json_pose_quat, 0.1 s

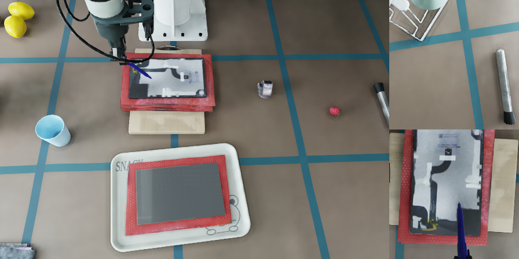R 362 -136 197, 0 0 -100, 100 0 0, 12. L 462 846 227, -5 3 -100, -18 -98 -2, 88. Camera 850 2 799, -41 7 -91, 6 100 5
{"right": {"position": [0.362, -0.136, 0.197], "rotation": [0.001, -0.705, -0.709, 0.002], "gripper": 0.012}, "left": {"position": [0.462, 0.846, 0.227], "rotation": [0.011, -0.996, 0.090, 0.024], "gripper": 0.088}}

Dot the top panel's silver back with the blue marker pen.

{"right": {"position": [0.394, -0.186, 0.195], "rotation": [-0.001, -0.813, -0.581, 0.024], "gripper": 0.000}}
